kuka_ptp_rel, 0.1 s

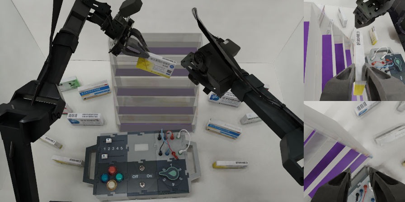R joints 26 10 0 -14 72 76, 408 -135 271, 22 -11 -97, -70 -71 -7, 26. L joints -11 34 -40 -54 98 75, 464 42 356, -22 -78 -59, -97 14 18, 12. Camera 14 7 862, 49 2 -87, 3 -100 0

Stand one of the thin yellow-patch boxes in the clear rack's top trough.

R: PTP_REL {A1 0.31, A2 -0.91, A3 2.03, A4 -1.70, A5 -2.85, A6 -2.02}
R: GRIP(27.9)
L: PTP_REL {A1 0.95, A2 0.59, A3 -1.60, A4 -1.12, A5 0.26, A6 0.02}
L: GRIP(5.9)
